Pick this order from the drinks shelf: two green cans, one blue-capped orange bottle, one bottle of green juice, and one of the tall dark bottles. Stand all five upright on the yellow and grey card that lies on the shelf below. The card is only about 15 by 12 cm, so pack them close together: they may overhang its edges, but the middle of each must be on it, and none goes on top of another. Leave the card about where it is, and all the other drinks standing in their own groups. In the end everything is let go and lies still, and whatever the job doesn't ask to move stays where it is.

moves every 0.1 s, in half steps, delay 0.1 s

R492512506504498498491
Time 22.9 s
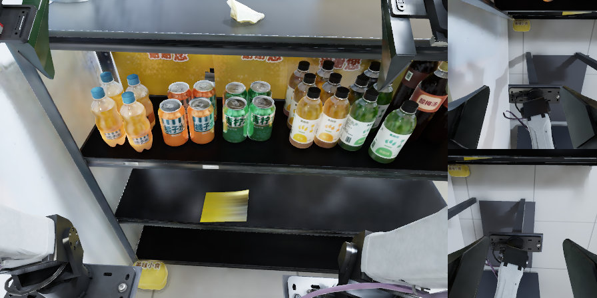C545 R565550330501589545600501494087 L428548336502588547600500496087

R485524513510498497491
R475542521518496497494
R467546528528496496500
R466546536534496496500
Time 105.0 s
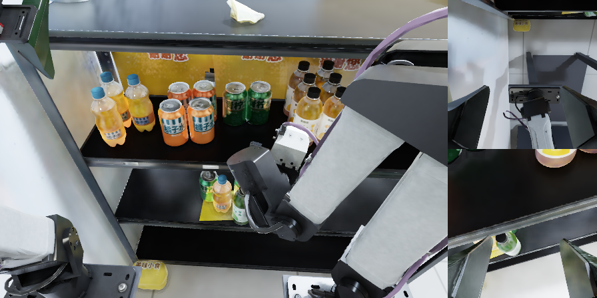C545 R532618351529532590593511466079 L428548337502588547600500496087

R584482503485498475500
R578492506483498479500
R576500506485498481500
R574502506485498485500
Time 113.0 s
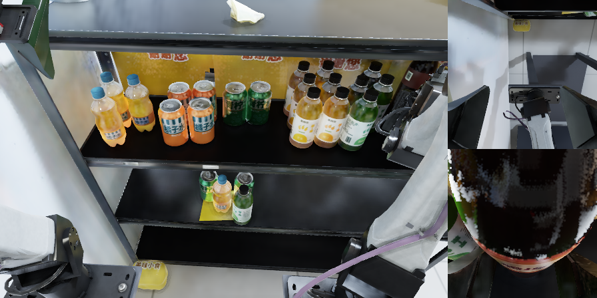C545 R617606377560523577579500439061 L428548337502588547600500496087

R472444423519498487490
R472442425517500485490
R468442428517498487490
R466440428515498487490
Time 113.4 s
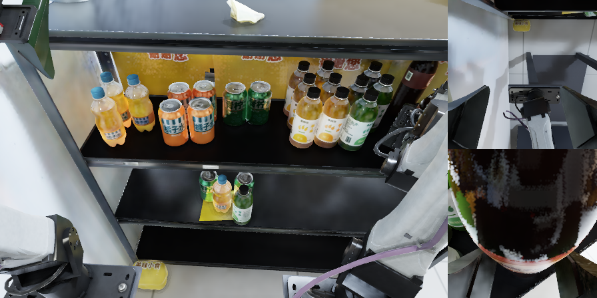C545 R612605364559522578579501439061 L428548337502588547600500496087

R464438434513496487490
R461436442513494487490
R460432458513494487490
R460428470513492487490
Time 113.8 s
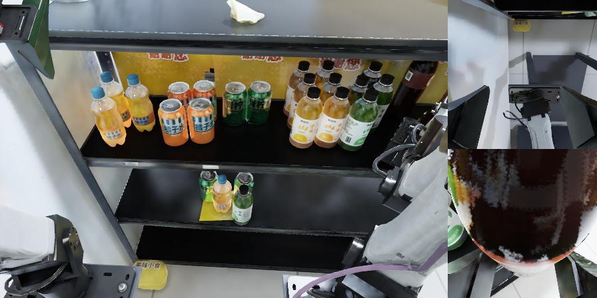C545 R605606352558525577580502440061 L428548337502588547600500496087

R465424484513492487490
R466424492513492487490
R458432496511490487490
R450438497509490489490
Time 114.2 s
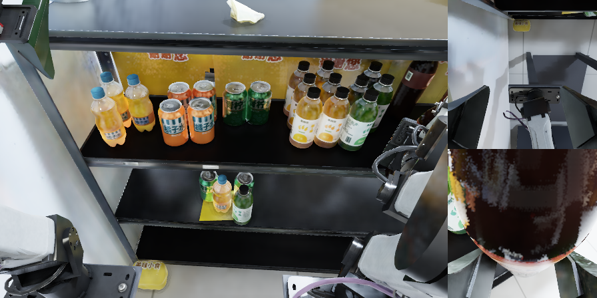C545 R599601347556526579581502442061 L428548337502588547600500496087

R446438497511490489490
R444438495511492489490
R440440497513492489490
R438442497514494491490
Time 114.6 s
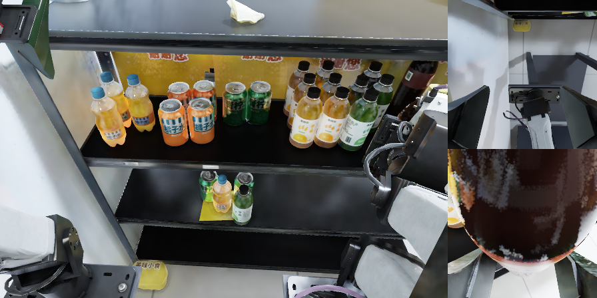C545 R588599347547528583587501451061 L428548337502588547600500496087

R436442499516494491490
R438440501520496493490
R440438503522498495490
R444436505526498495490
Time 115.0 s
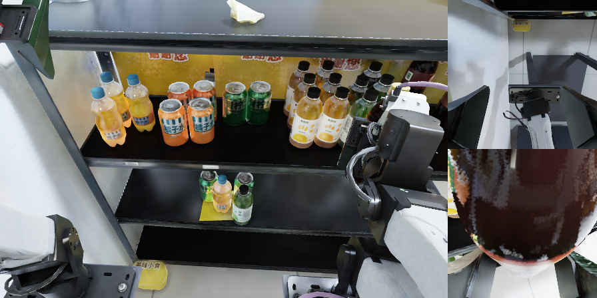C545 R573599346537532587592497462061 L428548337502588547600500496087

R446436507526500497490
R447436511530502500490
R447438513530504502490
R447440515530504506490
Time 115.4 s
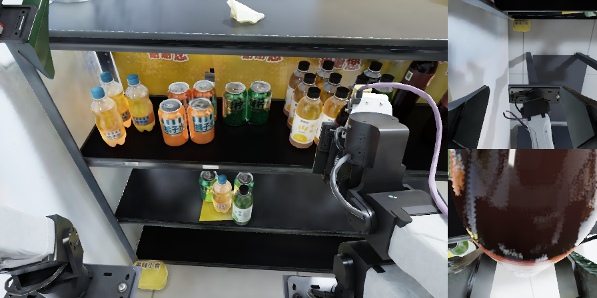C545 R560600346527533590596493474061 L428548337502588547600500496087

R449446517530506508490
R447450521531508510490
R443448523535508514490
R441446525537508518490
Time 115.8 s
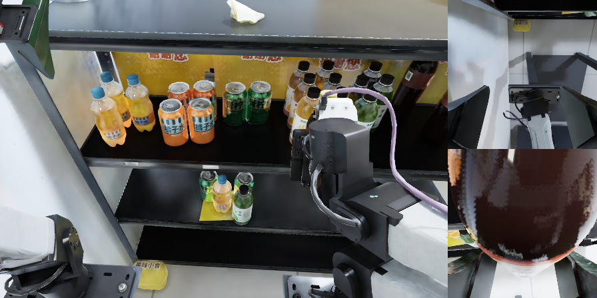C545 R548604345520536591598488484061 L428548337502588547600500496087

R441450525537510520490
R441454523537512522490
R439462521535512524490
R439464519535514526490
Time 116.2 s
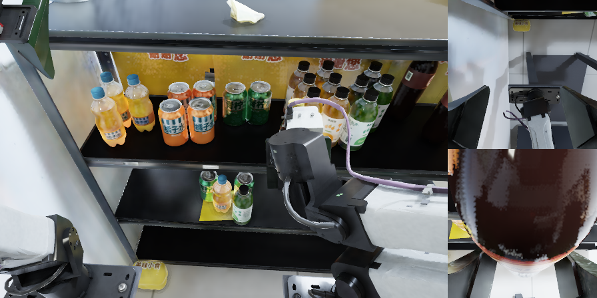C545 R537609345514537592598485491061 L428548337502588547600500496087

R441466519536516528490
R439470519534516530490
R437470521534516530490
R433470524534518532490
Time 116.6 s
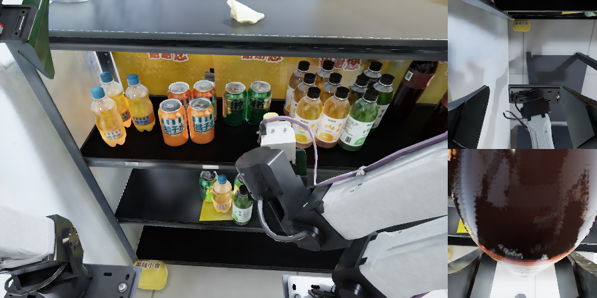C545 R527616344511537592598483495061 L428548337502588547600500496087

R429470528534518532490
R427474528534518534490
R431482526534518532490
R437490521532520528490
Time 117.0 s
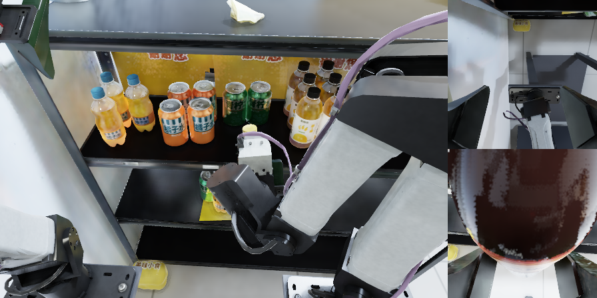C545 R517623344509536593599485497061 L428548337502588547600500496087

R441494521532520528490
R443496521531520526490
R449502519531520524490
R453506517529520522490
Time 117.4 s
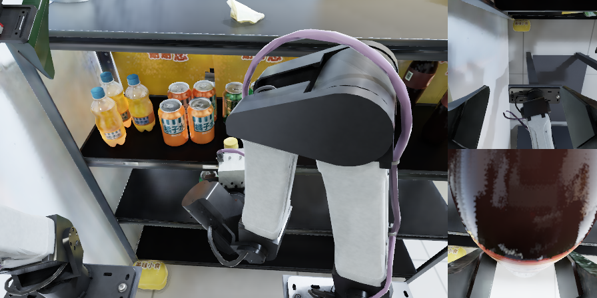C545 R507632344507534594599487497061 L428548337502588547600500496087

R457508516529520522490
R461510516529520520490
R465514518529520518490
R469518516527520517490
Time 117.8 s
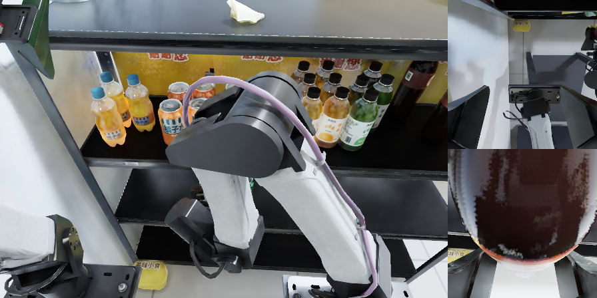C545 R499642345507531595599490496061 L428548337502588547600500496087

R471518518527520515490
R473518517527520513490
R475520519525520513490
R477520519525520511490
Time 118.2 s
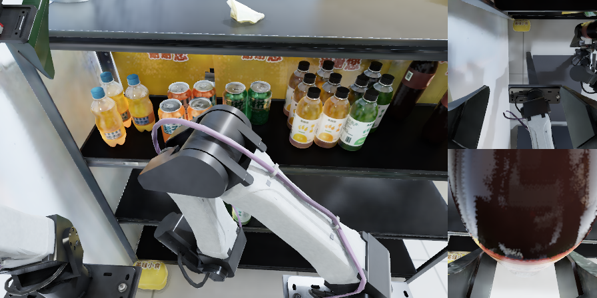C545 R492654346507529595600492495061 L428548337502588547600500496087

R479522521525520511490
R481522521525518509490
R491500517523518509490
R495494516522518507490
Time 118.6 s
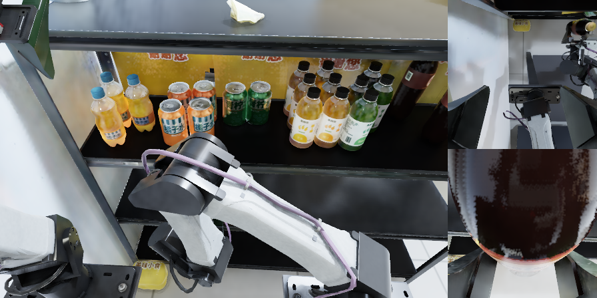C545 R487666349508528596600494493061 L428548337502588547600500496087

R495490518522518507490
R491496521520518505490
R503486516518518503490
R507480516518518501490
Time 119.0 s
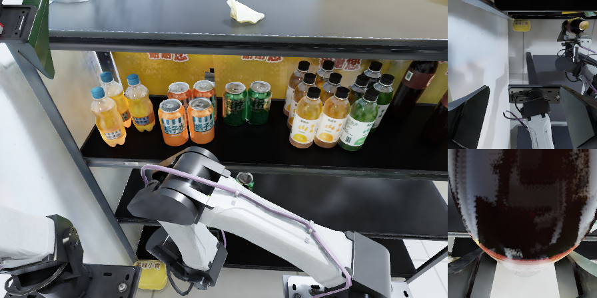C545 R484672350508526596600497493061 L428548337502588547600500496087

R509480516518518501490
R511484515518518499490
R515482513516518499490
R513476515516518499490
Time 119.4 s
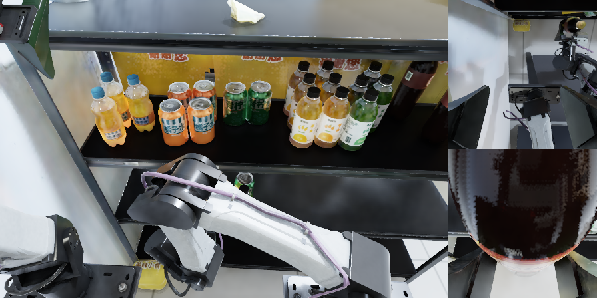C545 R482675351508526596600498492061 L428548337502588547600500496087

R511474515516516499490
R511478517516518499490
R515478515516518497490
R517474513516518497490
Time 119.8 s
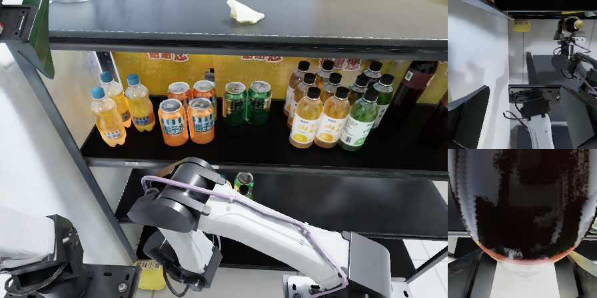C545 R481677351508525596600499492061 L428548337502588547600500496087

R521466513516518497490
R523464513516518497490
R523464511516518497490
R523464511516518497490
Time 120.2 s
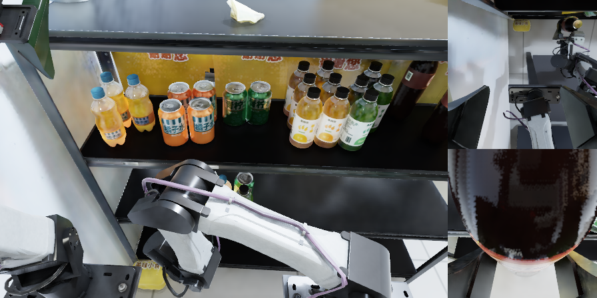C545 R480678352508525596600499492061 L428548337502588547600500496087

R521466511514516497490
R517468509512514499490
R513472509510512499490
R506476506508508502490
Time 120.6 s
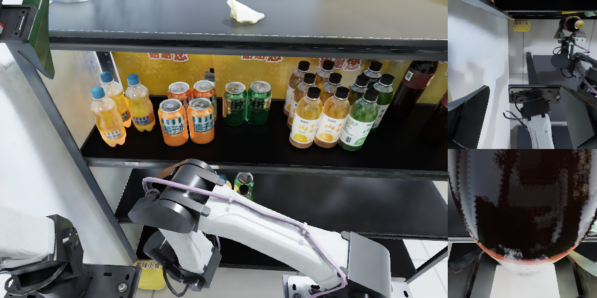C545 R483676352512522597599497488061 L428548337502588547600500496087

R500480504506506502490
R496484502
R494486502
R490490503
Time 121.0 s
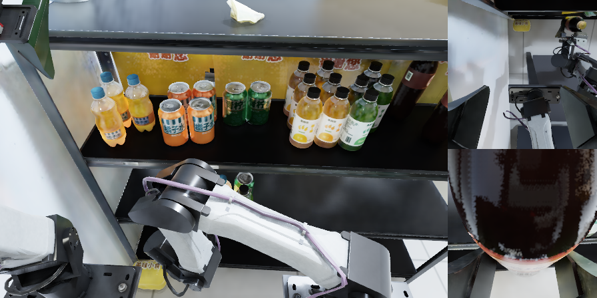C545 R484675353516519597599496484061 L428548337502588547600500496087

R490492501
R492496500
R496500500
hold
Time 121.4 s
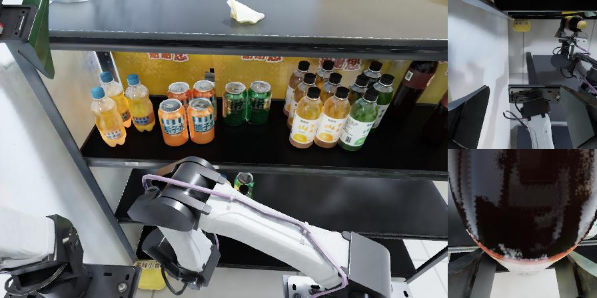C545 R483673353516518597599498484061 L428548337502588547600500496087

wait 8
R501504514
R504506530
R507508552
R505510564
R501514552
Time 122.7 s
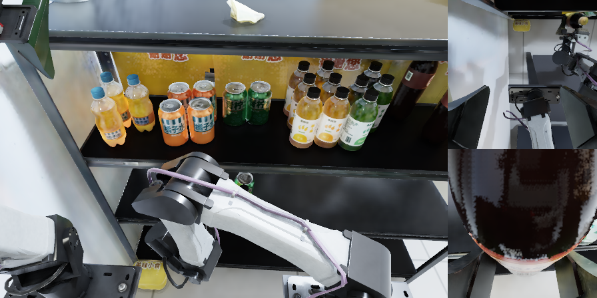C545 R485672358518518597598497482062 L428548337502588547600500496087

R502522538500492500490
R504532528498490498490
R503536524498490498490
R501532518498492500490
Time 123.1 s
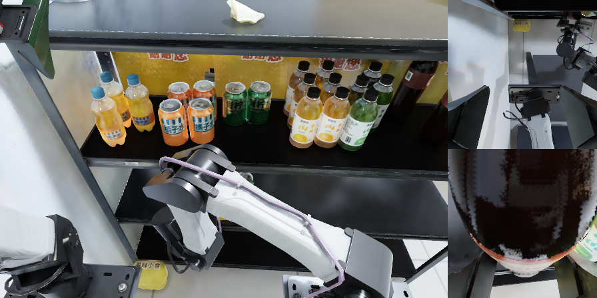C545 R485672365519518597598498481062 L428548337502588547600500496087

R501530518498492502490
R499532514500492502490
R497534512500492504490
R498538508500492502490
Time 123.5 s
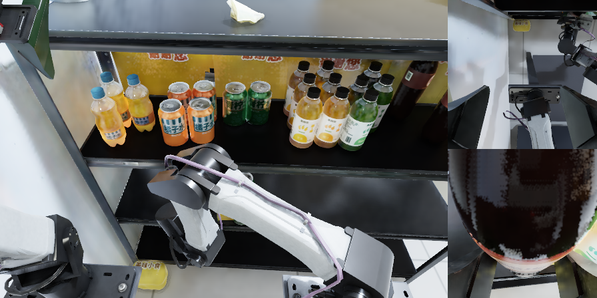C545 R486673368519518597598497482062 L428548337502588547600500496087

R500538504498492502490
R498540504500492504490
R500536502500494504490
R500530502500494504490
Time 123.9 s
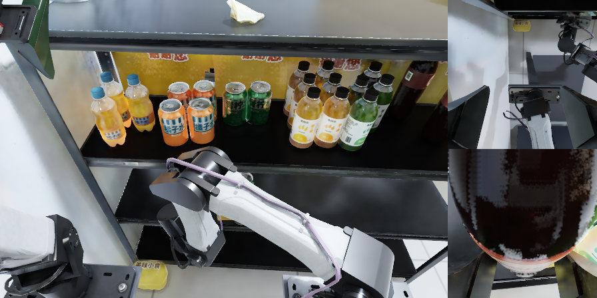C545 R485675369518518597598497482061 L428548337502588547600500496087

R500524500500494504490
R500522500500494504490
R500522500500494504490
R500522500500494504490
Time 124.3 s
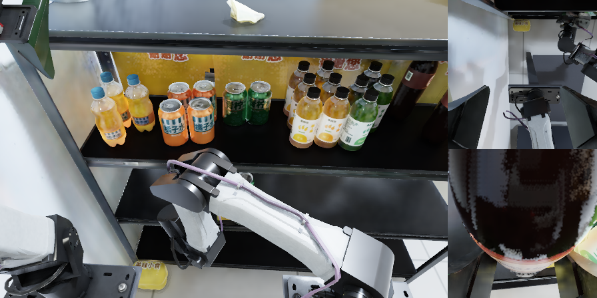C545 R485676369518518597598497482061 L428548337502588547600500496087

R502520500498494502490
R500512500
hold
hold
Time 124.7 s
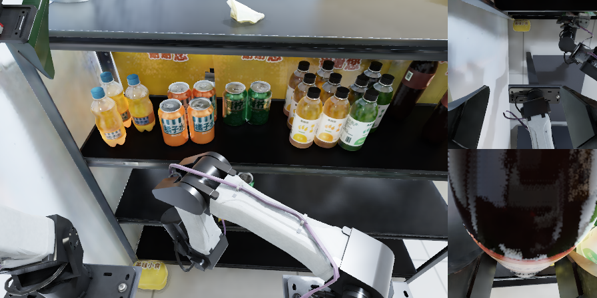C545 R486679369515519597599497485061 L428548337502588547600500496087

hold
hold
hold
hold
R500500500500500500514
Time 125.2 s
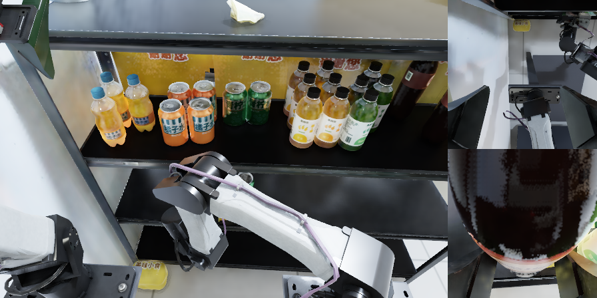C545 R486679369515519597599498485061 L428548337502588547600500496087

R500500500500500500511
R500500498500500500510
R506510494498500494500
R508514492496500492500
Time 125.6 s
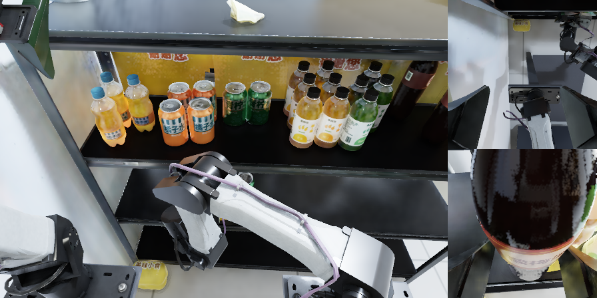C545 R485677370515517597599502484072 L428548337502588547600500496087

R506514492494498492500
R505514478494498492500
R502514464494498492500
R501514446496500492500
R498512430496500494500
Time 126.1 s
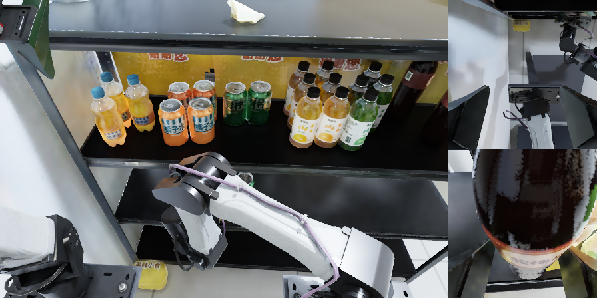C545 R485677369516517597599501484072 L428548337502588547600500496087

R496506428496500496515
R499500436496500496515
R501494450498504498510
R498486468
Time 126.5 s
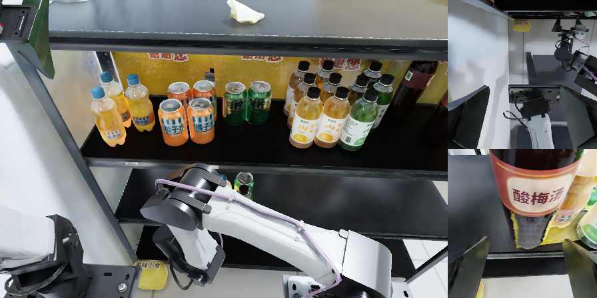C545 R483680359514518597599498487087 L428548337502588547600500496087

R497480474
R499482476
R501482476
R501484476
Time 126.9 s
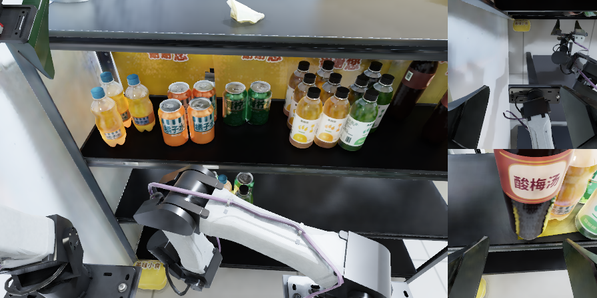C545 R483679355514518597599500485087 L428548337502588547600500496087

R501484476
R501484476
R501484480
R503484486
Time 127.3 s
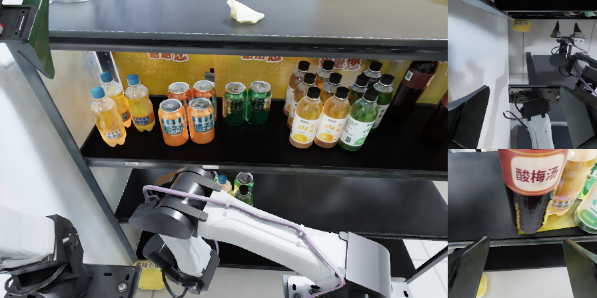C545 R482678353514518597599500485087 L428548337502588547600500496087

R505486490
R506486494
R506486494
R504486494
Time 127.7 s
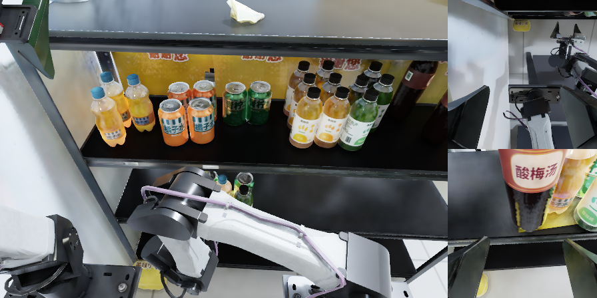C545 R482678352515519597599500485087 L428548337502588547600500496087

R502488494
R500492496
R502498498
R504500500
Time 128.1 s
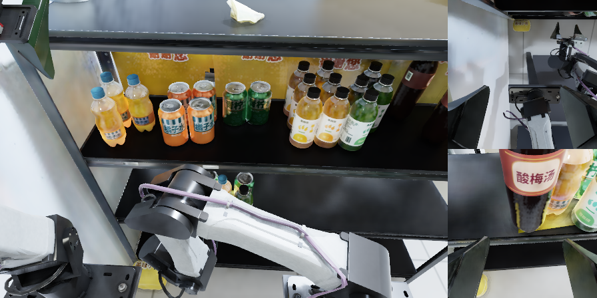C545 R482676351516518597599499484087 L428548337502588547600500496087

R504502500
hold
hold
hold
